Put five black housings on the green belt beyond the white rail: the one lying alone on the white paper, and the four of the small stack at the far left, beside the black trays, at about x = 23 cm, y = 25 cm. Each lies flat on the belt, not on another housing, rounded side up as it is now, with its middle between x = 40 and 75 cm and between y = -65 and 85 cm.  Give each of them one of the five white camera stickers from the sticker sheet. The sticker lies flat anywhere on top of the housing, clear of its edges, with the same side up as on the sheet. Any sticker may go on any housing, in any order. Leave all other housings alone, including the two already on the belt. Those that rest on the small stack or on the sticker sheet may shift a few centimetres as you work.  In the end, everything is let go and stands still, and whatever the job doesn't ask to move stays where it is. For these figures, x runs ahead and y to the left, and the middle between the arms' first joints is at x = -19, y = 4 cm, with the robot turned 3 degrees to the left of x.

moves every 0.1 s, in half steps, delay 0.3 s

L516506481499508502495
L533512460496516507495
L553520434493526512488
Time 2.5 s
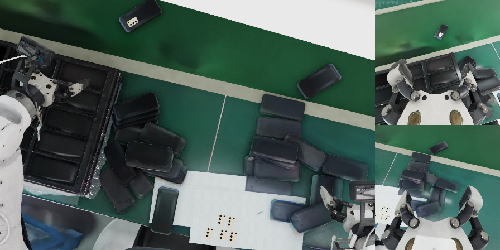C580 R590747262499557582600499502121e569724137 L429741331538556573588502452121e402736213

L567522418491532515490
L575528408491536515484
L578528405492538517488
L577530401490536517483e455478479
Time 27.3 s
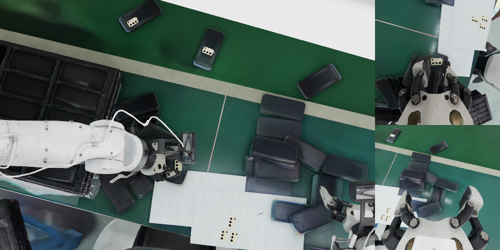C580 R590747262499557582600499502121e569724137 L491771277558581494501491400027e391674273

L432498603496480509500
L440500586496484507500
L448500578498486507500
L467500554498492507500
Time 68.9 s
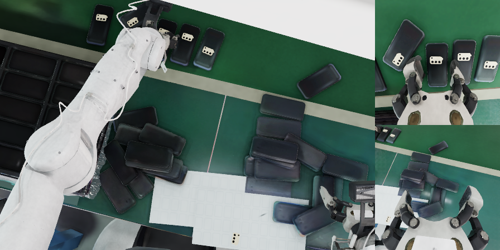C580 R590747262499557582600499502121e569724137 L483787368516585550595502468066e437702272

L497454482
L515444448
L536444416
L553462389500520500500
L551478379499534502500
L541496373495540505495
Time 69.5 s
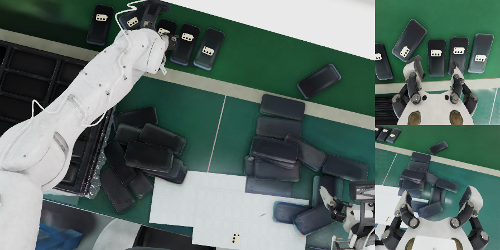C580 R590747262499557582600499502121e569724137 L483777362514585551595502470066e424703273

L543502373495544505495
L541504373497544505493e468516482
L539504374497544505500e476518481
L542504371495544505495
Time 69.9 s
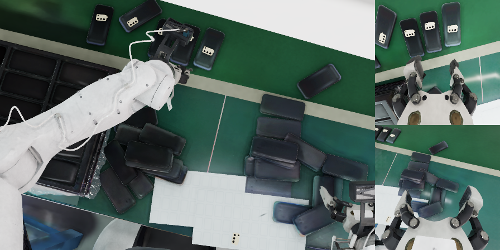C580 R590747262499557582600499502121e569724137 L493772338524586545586503449063e411705270

L541502373495544505500
L541504373495544505494
L538504376497544505500
L539502374497544505494
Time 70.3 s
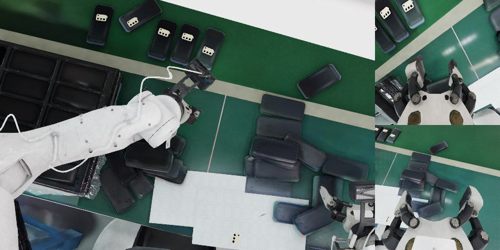C580 R590747262499557582600499502121e569724137 L502773312533588534565505424057e407707268

L543500373495544505500e523520494
L543500375495544505495e531522494
L542502371495544505500
L540502371497544505494
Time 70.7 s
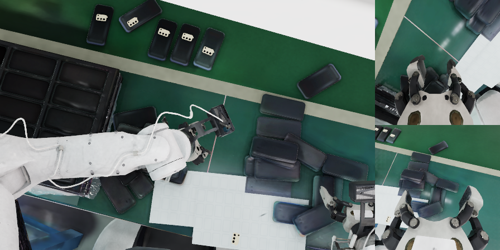C580 R590747262499557582600499502121e569724137 L510773287538590520537505407050e408708268

L541502373497544505500
L539506376497542505494
L540512378497538505500
L536524387500530506494
